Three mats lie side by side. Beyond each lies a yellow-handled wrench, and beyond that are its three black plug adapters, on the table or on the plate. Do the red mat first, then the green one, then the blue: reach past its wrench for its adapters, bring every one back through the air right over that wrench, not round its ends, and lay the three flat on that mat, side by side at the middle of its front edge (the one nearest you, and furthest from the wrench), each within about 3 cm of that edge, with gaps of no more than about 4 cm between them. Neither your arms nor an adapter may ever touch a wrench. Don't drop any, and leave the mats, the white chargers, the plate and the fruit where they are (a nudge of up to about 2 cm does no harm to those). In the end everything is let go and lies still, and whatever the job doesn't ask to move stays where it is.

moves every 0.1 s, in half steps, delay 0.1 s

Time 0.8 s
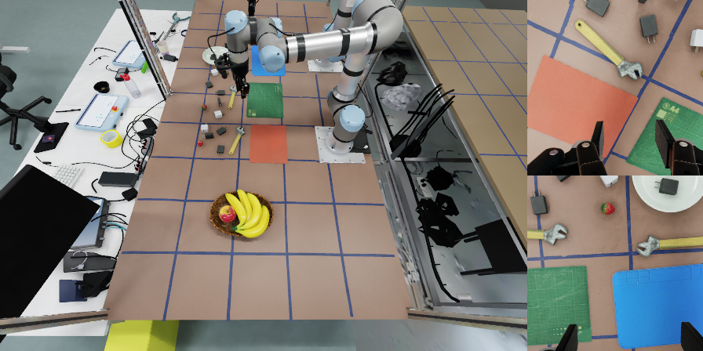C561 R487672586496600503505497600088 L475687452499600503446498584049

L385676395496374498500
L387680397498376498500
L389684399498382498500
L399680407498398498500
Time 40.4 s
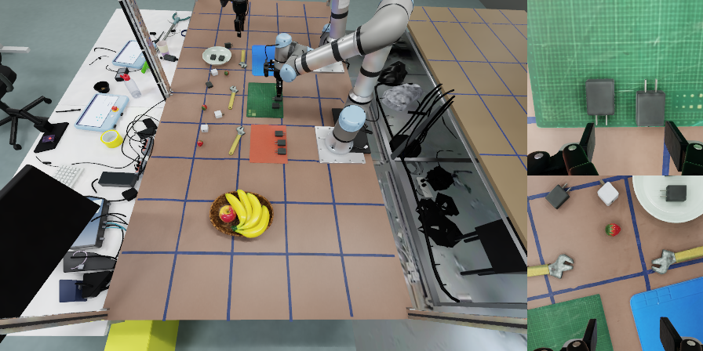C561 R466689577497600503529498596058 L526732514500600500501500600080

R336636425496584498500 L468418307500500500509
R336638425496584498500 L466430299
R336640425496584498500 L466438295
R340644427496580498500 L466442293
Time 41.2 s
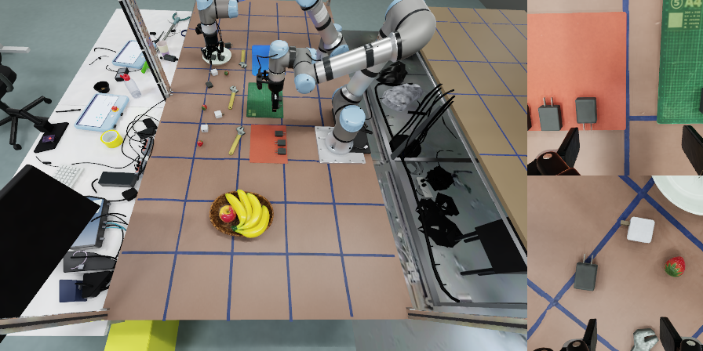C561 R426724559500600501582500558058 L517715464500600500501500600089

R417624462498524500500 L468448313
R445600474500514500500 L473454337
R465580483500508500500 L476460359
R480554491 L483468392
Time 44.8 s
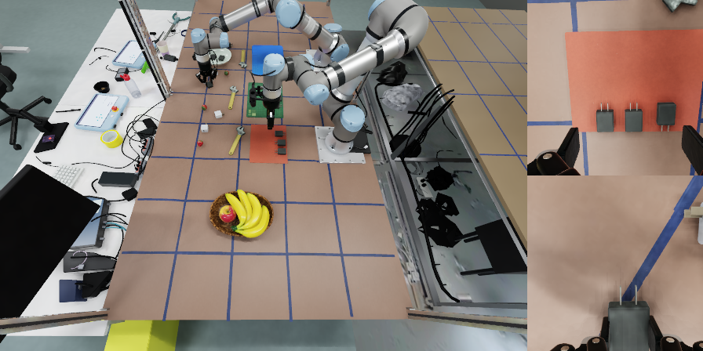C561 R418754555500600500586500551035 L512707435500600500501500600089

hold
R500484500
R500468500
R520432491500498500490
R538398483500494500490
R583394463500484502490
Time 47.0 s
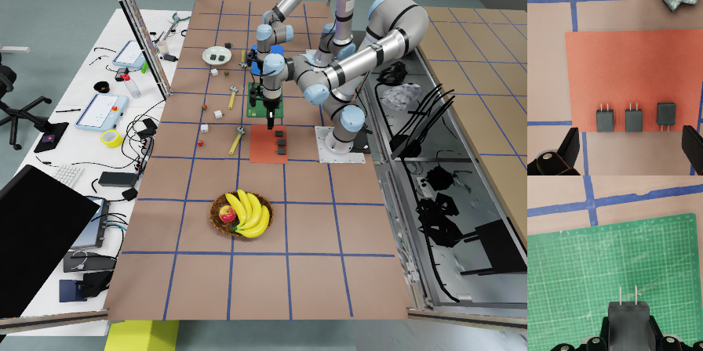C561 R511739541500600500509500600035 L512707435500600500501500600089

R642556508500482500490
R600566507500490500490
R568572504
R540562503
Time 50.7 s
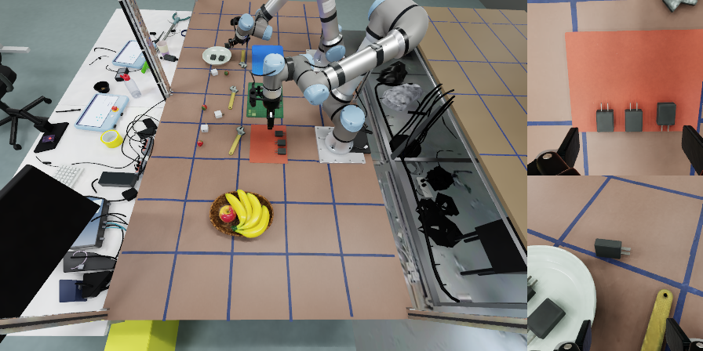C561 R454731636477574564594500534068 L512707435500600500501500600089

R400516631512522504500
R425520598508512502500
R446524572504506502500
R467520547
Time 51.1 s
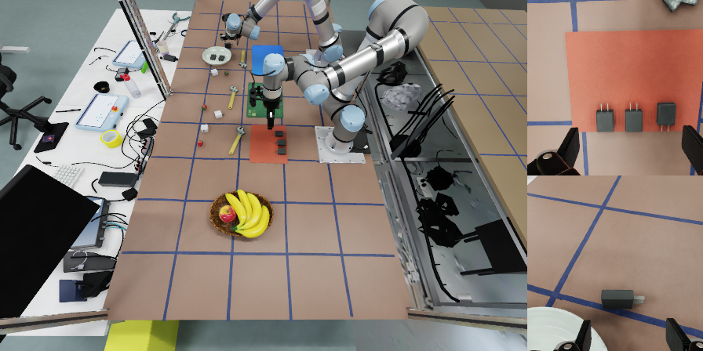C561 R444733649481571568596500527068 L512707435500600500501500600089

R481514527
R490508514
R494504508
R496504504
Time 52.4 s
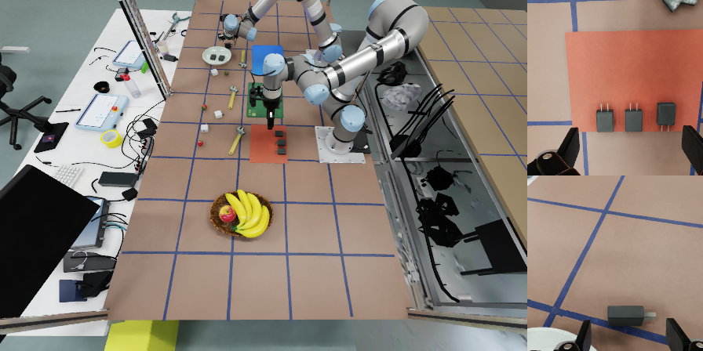C561 R442738653481571568596500527068 L512707435500600500501500600089

R491572538
R491570536
R493556530
R495544524
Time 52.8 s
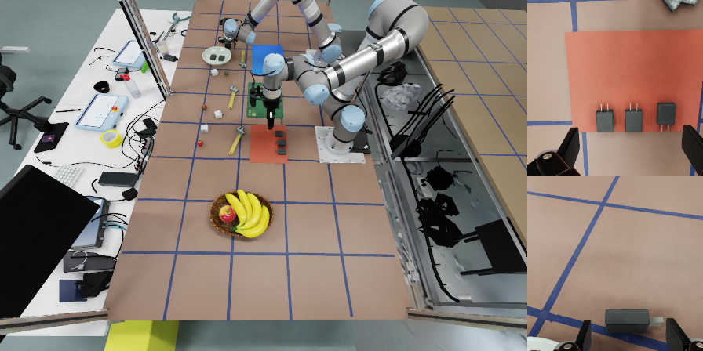C561 R441745657481571568597500526068 L512707435500600500501500600089

R496530516
R498518510
R498508504500500500463
R500502502500500500463
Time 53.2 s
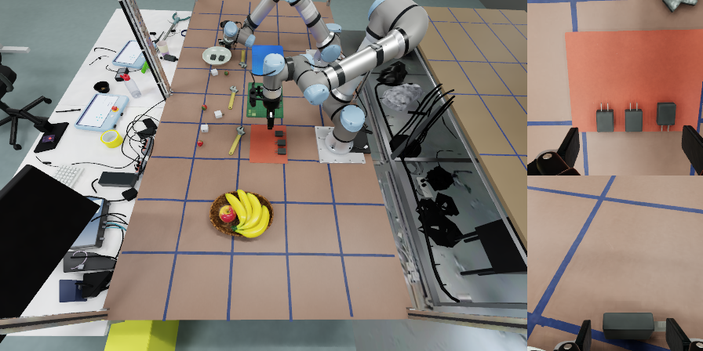C561 R440749659481571568597500526068 L512707435500600500501500600089

R500500500500500500463
hold
R500498500500500500471
R500498500500500500485
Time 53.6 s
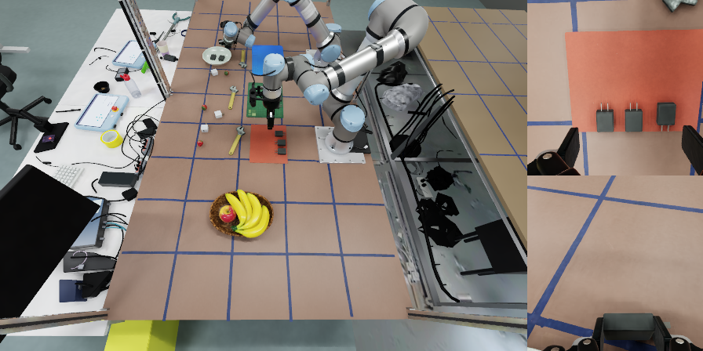C561 R440749659481571568597500526045 L512707435500600500501500600089

R500498500500500500487
R500498500500500500487
R500482500500500500487
R500466500
R518434483494502498490
R535406469490502496490
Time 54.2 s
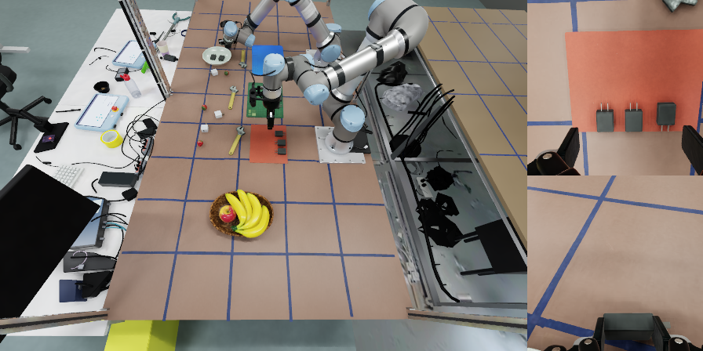C561 R441745659482571568597500526045 L512707435500600500501500600089

R574410434470506493490
R609422401454508487490
R641448382429510484490
R664468371411514481490
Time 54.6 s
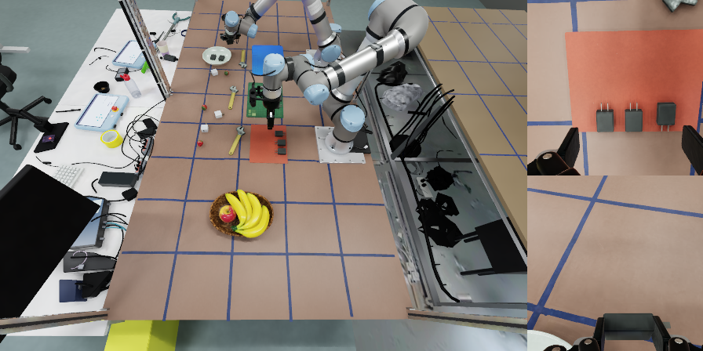C561 R449736651486580558597500524045 L512707435500600500501500600089

R683484390397516479490
R695490412387518477490
R702494442379518480490
R705494466377518482490
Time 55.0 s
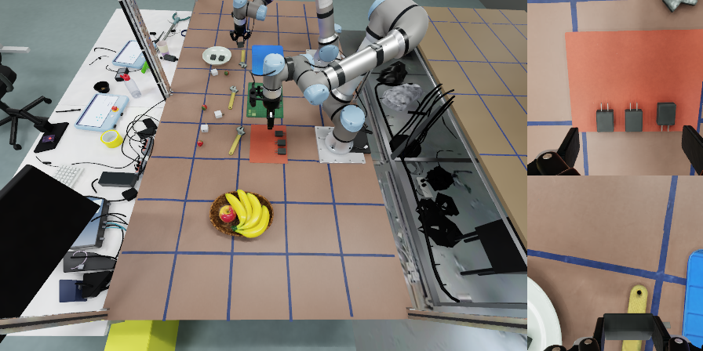C561 R474735639499599513599499517045 L512707435500600500501500600089

R708492488375520484490
R708490504376520488490
R707496516382520492490
R707500524388520493490
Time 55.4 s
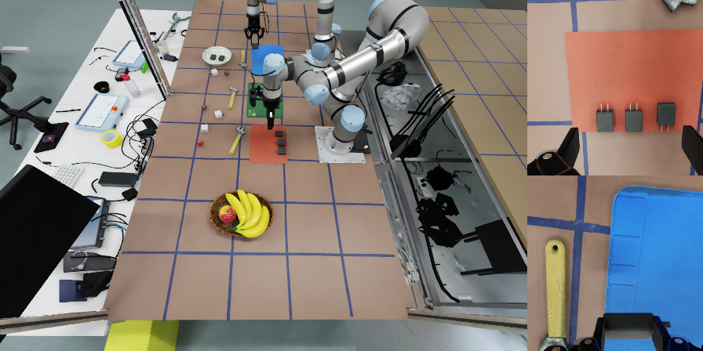C561 R500736639506593463599498510044 L512707435500600500501500600089

R693514526406516497490
R681526529422514498490
R651546523446510502490
R627564520466508501490
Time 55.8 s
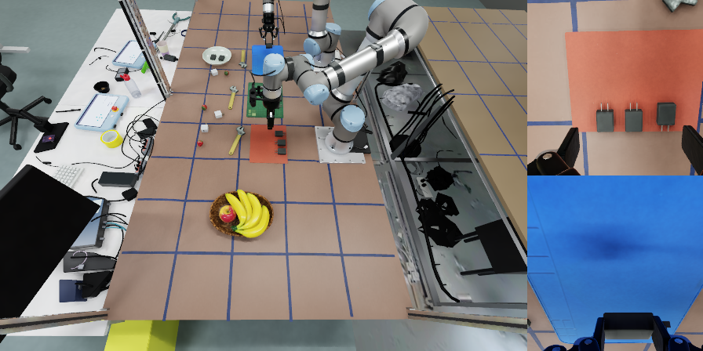C561 R522739643504575434600499505044 L512707435500600500501500600089

R588574513482504501490
R558578508490502500490
R534568503
R518556501
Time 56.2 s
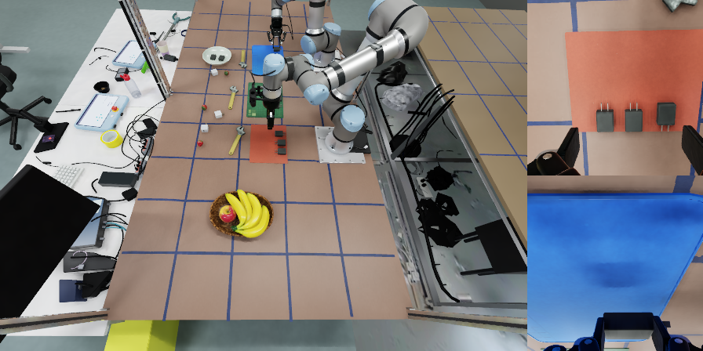C561 R531747644502571429600500503044 L512707435500600500501500600089

R510540500
R506526500
R504514500500500500514
R502508500500500500514
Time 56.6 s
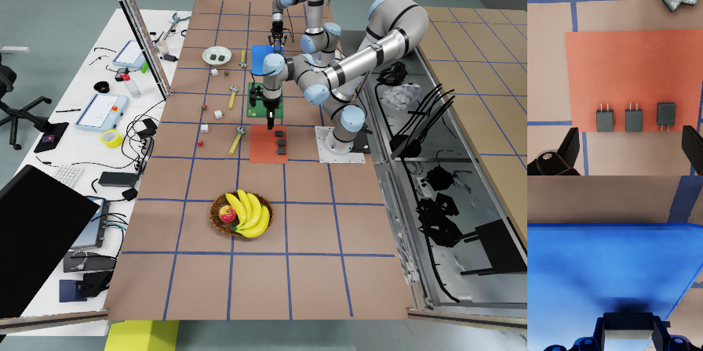C561 R531751644502571429600500503044 L512707435500600500501500600089

R502504498500500500514
R500504498500500500514
R500502498500500500513
hold
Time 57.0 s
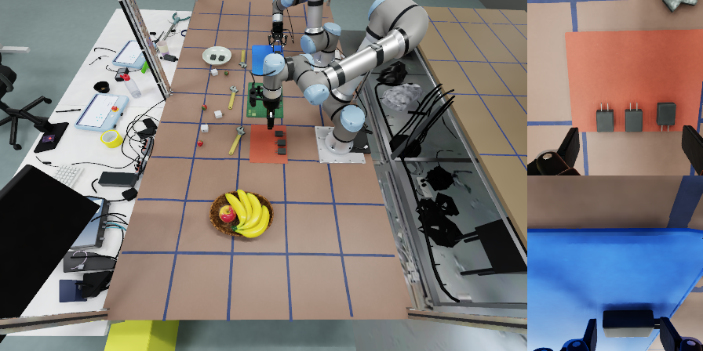C561 R532751644502571429600500503058 L512707435500600500501500600089

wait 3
R500480500
R500462500
R472428497504486500500
R442400494508472502500
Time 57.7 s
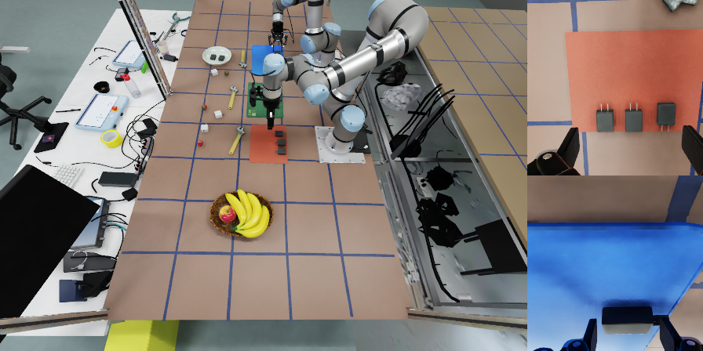C561 R531749644503570429600500503058 L512707435500600500501500600089

R394402485516438504490
R353410476524408507490
R329434473530380513490
R315456470533362517490
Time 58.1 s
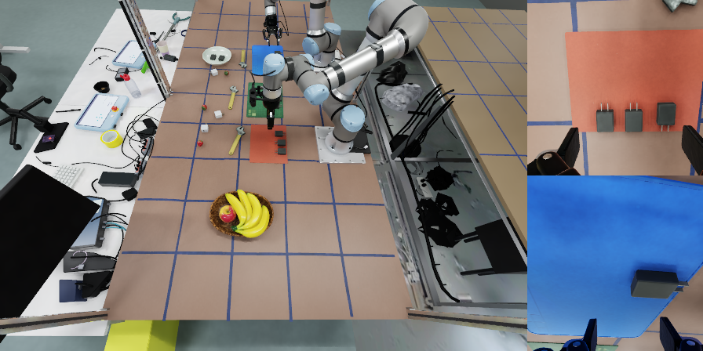C561 R516737642523577440593500537051 L512707435500600500501500600089

R317474469533350525495
R319486469531344529500
R325492471525342535500
R329496473521340537500
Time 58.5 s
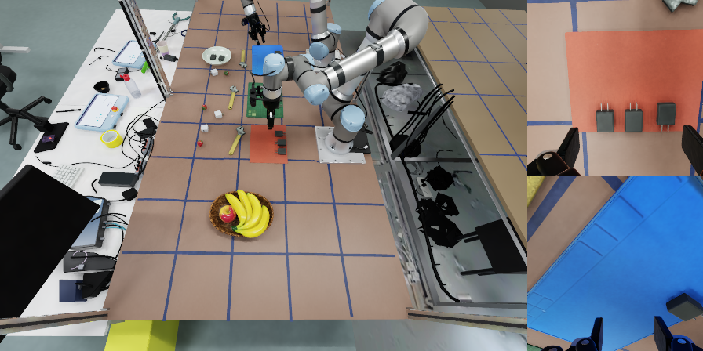C561 R497735639541585469559501581048 L512707435500600500501500600089

R331498475513340540500
R333498475507340542500
R333498473499340542500
R333498473493340542500
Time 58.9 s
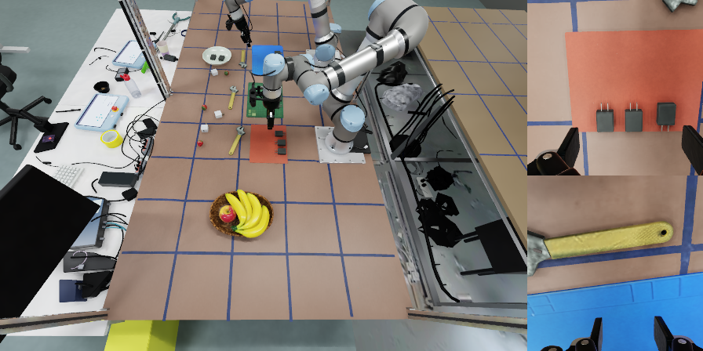C561 R477735636536593500496502600049 L512707435500600500501500600089

R329498471487340540500
R323498469481340537500
R311500468475340533500
R299500464471340529500
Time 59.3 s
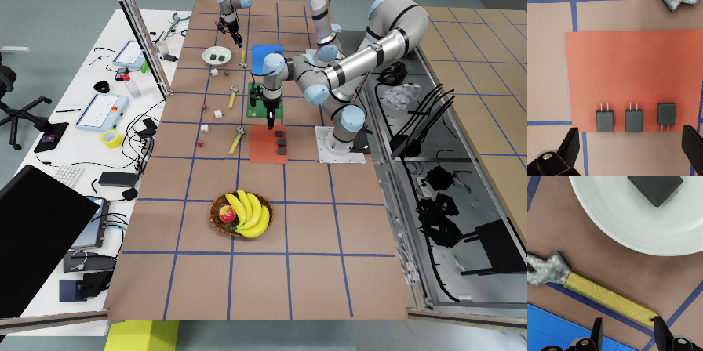C561 R454735632513599510429502570049 L512707435500600500501500600089

R297504462471356523500
R297506462472372517500
R319510467480408511500
R341514471486438506500
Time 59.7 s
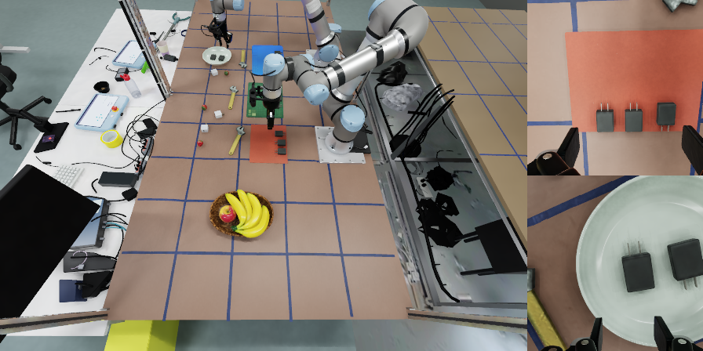C561 R433735628502600503404501527049 L512707435500600500501500600089

R381520480492464504500
R413522485496480502500
R446518490498490500500
R470514495
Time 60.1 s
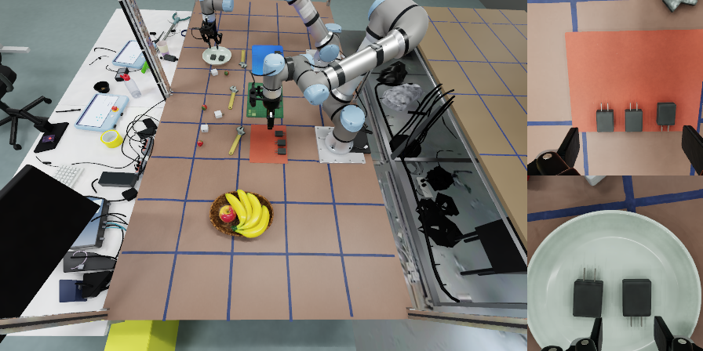C561 R418738626500600500401500512049 L512707435500600500501500600089

R484508496
R492504498
R496502500
hold
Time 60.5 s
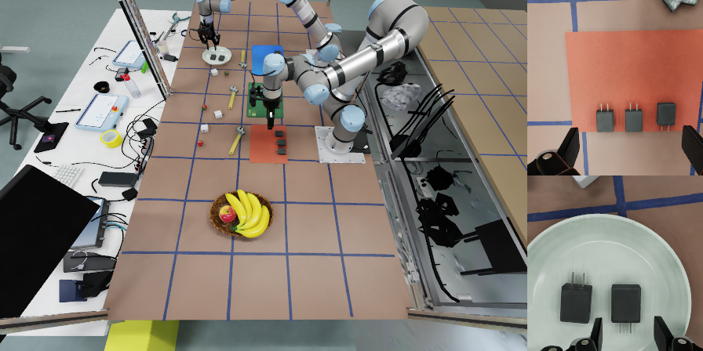C561 R417739626500600500401500511049 L512707435500600500501500600089

hold
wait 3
R500516500
R500530500500502500500
R500554500
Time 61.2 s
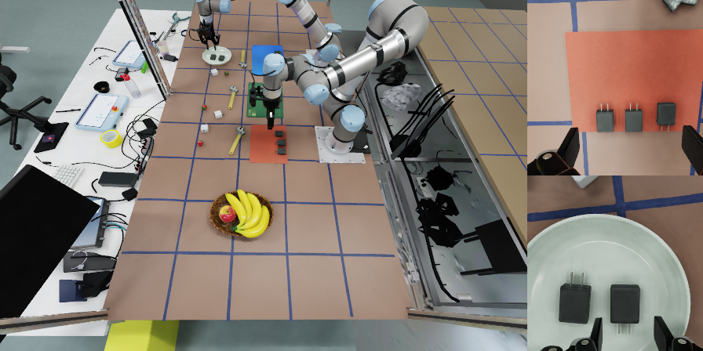C561 R417739626500600500401500511049 L512707435500600500501500600089

R502572500500504500500
R502576500
R502574500
R502562500
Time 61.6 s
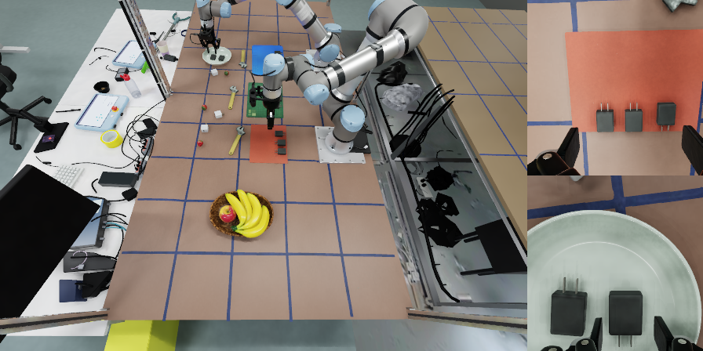C561 R417748626500600500401500513049 L512707435500600500501500600089

R502548500
R500534500
R500522500
R500510500500502500473
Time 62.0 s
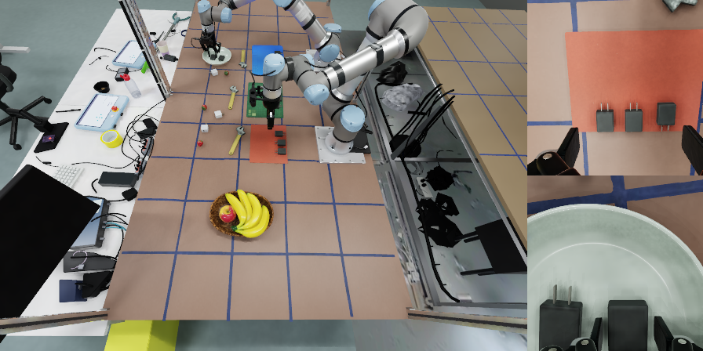C561 R417753626500600500401500513049 L512707435500600500501500600089

R502504500500502500473
R502500500500500500473
hold
R500500500500500500480
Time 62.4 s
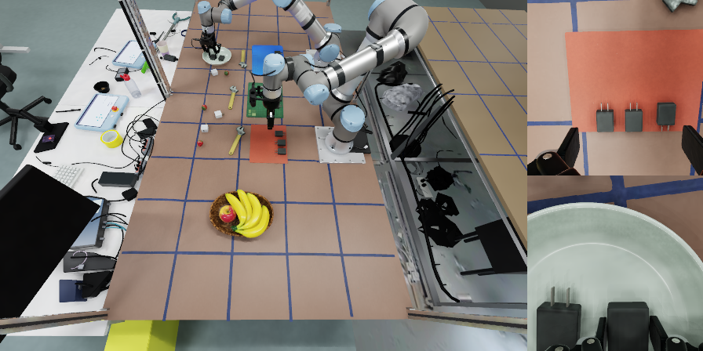C561 R417753626500600500401500513035 L512707435500600500501500600089

R500498500500500500487
R500498500500500500487
R500482500500500500487
R500466500
R522434501500504500490
R542402501500508502490
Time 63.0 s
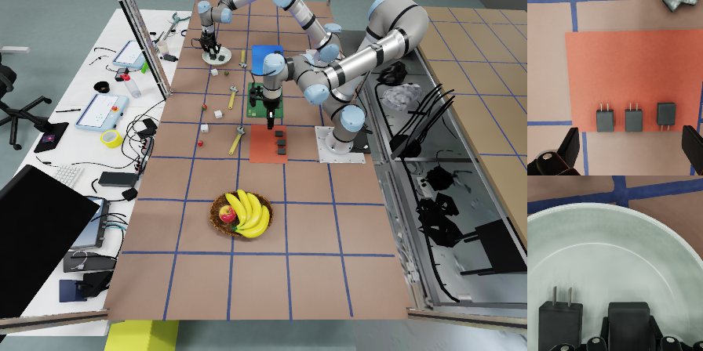C561 R417752625501600500401501513035 L512707435500600500501500600089

R594404501500524502490
R640414502500536500490
R676438503500554500490
R700458502500566500490
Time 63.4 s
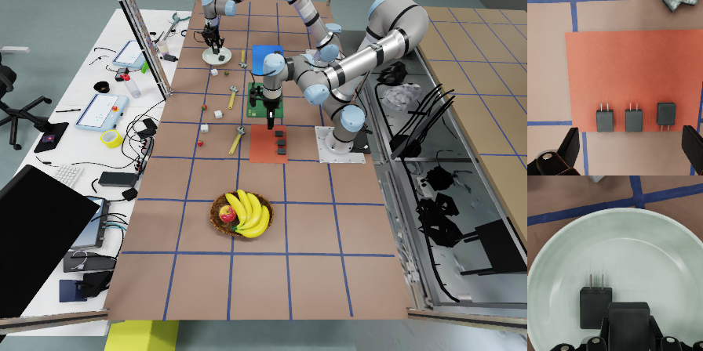C561 R432740626501600500404501526035 L512707435500600500501500600089

R712476504500578500490
R720488501500588502490
R722494501500596502490
R724496501500600502490
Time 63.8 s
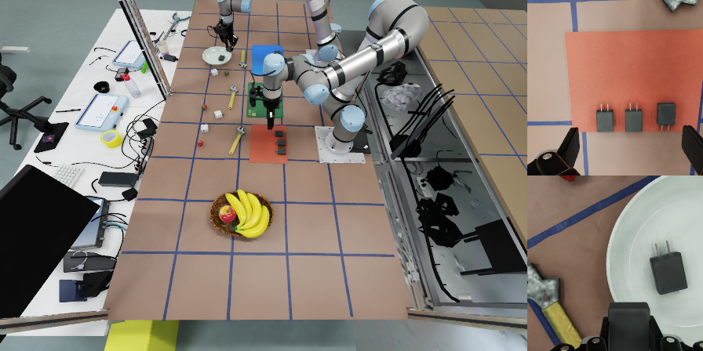C561 R454738626501600500416501554035 L512707435500600500501500600089

R724498501500604500490
R724498501500604500490
R724500501500602500490
R724502501500598500490
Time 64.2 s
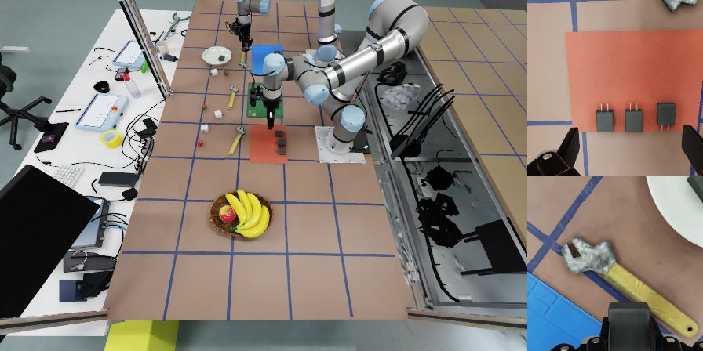C561 R484737626500600500450500587035 L512707435500600500501500600089

R722506501500590500490
R720512501500582500490
R708522502500568500490
R696532500500558500490
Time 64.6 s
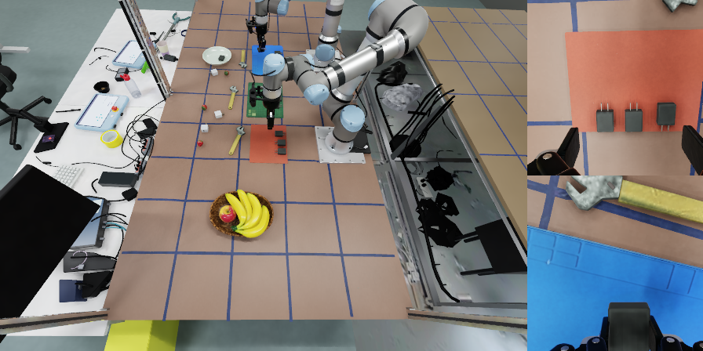C561 R508738627500600500480501598035 L512707435500600500501500600089

R666546501500540502490
R642560500500526502490
R600568499500514502490
R566574500500506500490
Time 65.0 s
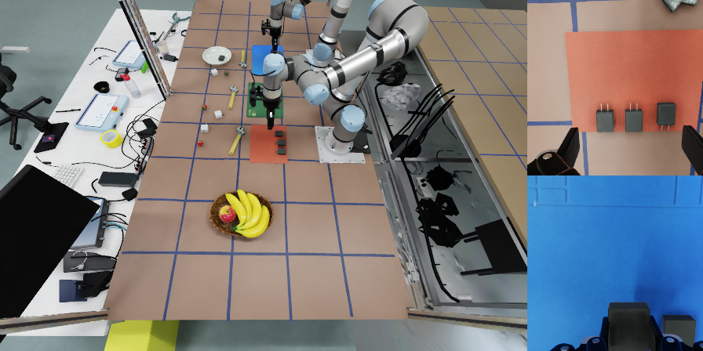C561 R528745627500600500496500600035 L512707435500600500501500600089

R538566499
R520554499
R510538500
R506524500
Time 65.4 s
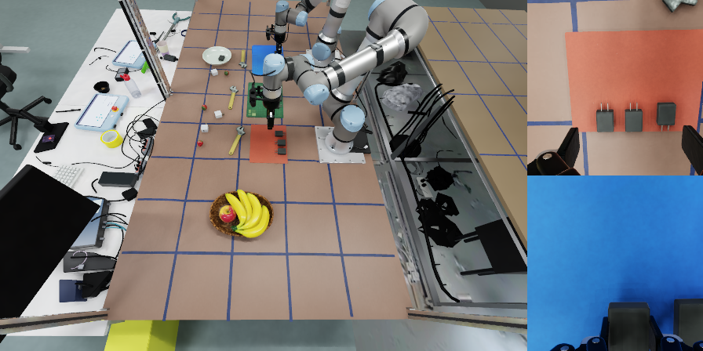C561 R532751627500600499496501600035 L512707435500600500501500600089

R502514500502500500514
R502508500502502500514
R500504500502502500514
R500502500500500500514
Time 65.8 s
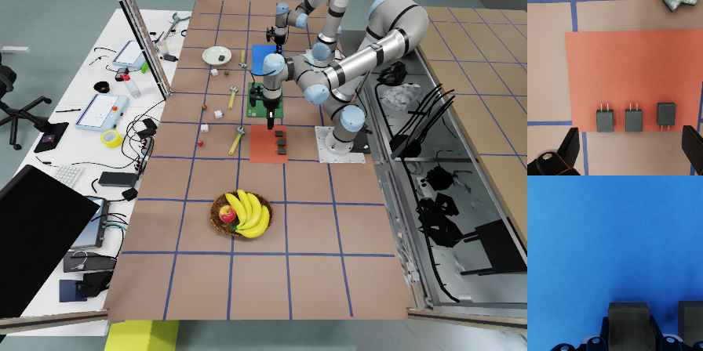C561 R532753627500600500497500600042 L512707435500600500501500600089

R500500500500500500514
hold
hold
R500484500
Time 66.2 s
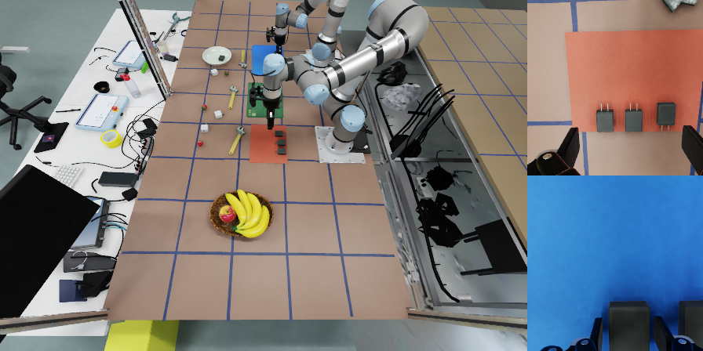C561 R532753627500600500497500600049 L512707435500600500501500600089

R500468500
R480432501500494500500
R458402499500490502500
R410396497500474502505
R370398494500458500505
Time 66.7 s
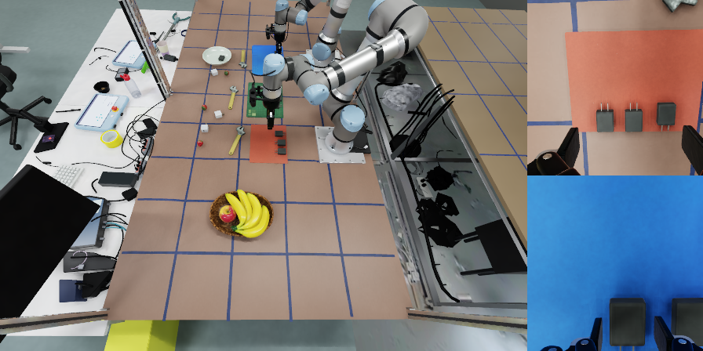C561 R529745627500600500494500600049 L512707435500600500501500600089

R332420493500440500505
R308440492500424500505
R294462490500412500500
R286478488500402500500
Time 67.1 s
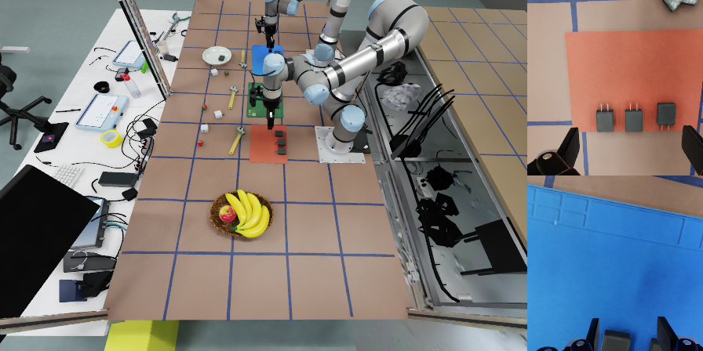C561 R506735626500600500464500593054 L512707435500600500501500600089

R282490489500396500500
R280496489500392500500
R278500489500392500500
R278502489500392500500
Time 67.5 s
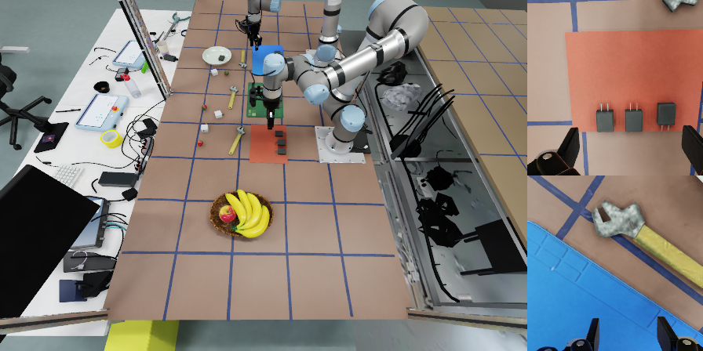C561 R483734625500600500432500573054 L512707435500600500501500600089

R278504489500400500500
R280504489500408500500
R292508490500424500500
R304510490500436500500
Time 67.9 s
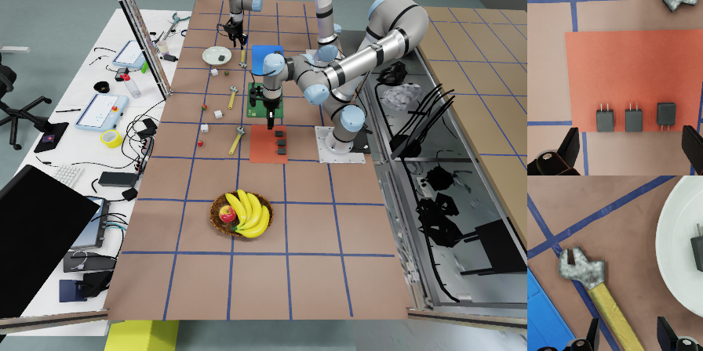C561 R456734624500600500408500540054 L512707435500600500501500600089

R332514491500456500500
R356516492500472500500
R394520493500484500500
R424522496500492500500
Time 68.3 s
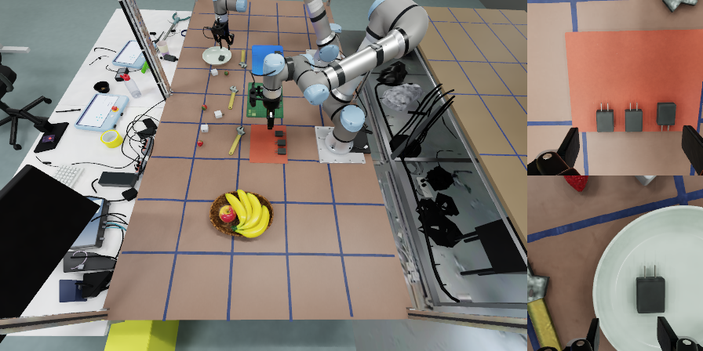C561 R435736623500600500403500522054 L512707435500600500501500600089

R454518497
R474512499
R486506498
R492502498
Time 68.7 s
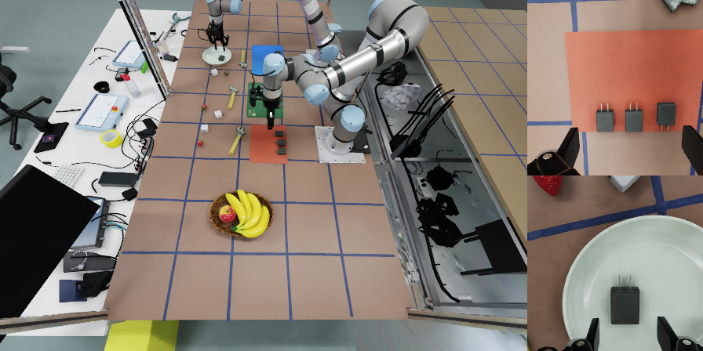C561 R431738623500600500402500521054 L512707435500600500501500600089

R496502498
hold
hold
hold
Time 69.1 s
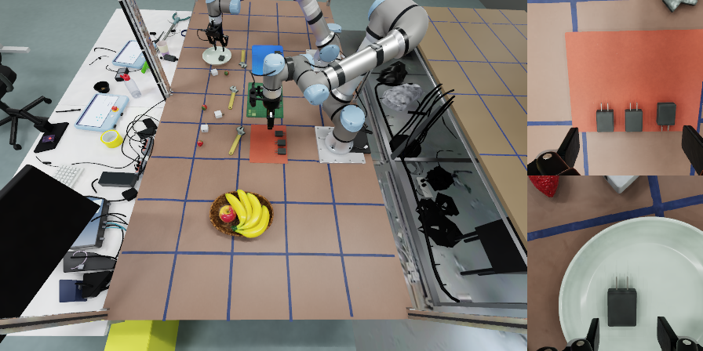C561 R431739622500600500402500521054 L512707435500600500501500600089

hold
R500514500
R500530500
R500552500
R500572500500502500500
R500576500
R500574500
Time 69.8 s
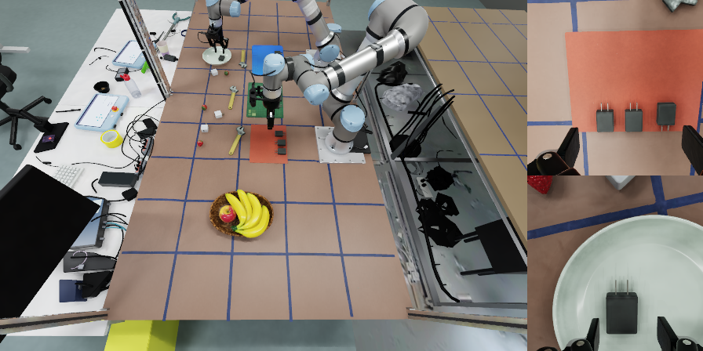C561 R430746622500600500402500521054 L512707435500600500501500600089

R502562500
R502548500
R502534500
R502520500
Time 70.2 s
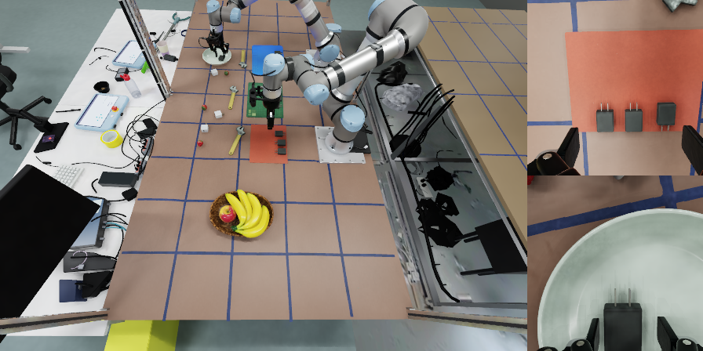C561 R431752622500600500402500522054 L512707435500600500501500600089

R500510500500500500468
R500504500500500500468
R500500500500500500468
R500500500
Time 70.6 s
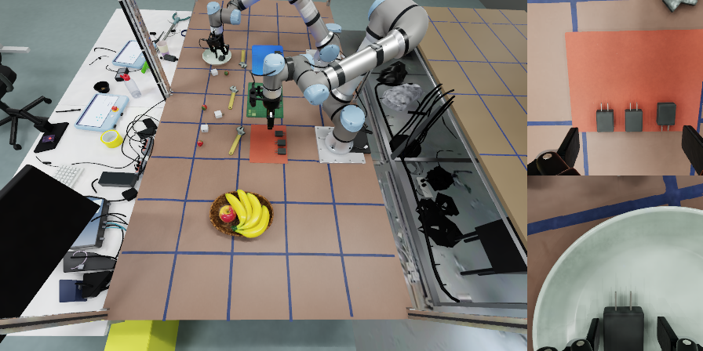C561 R431753622500600500402500522041 L512707435500600500501500600089

R500500500500500500475
R500500502500500500487
R500500502500500500487
R500484500500500500487
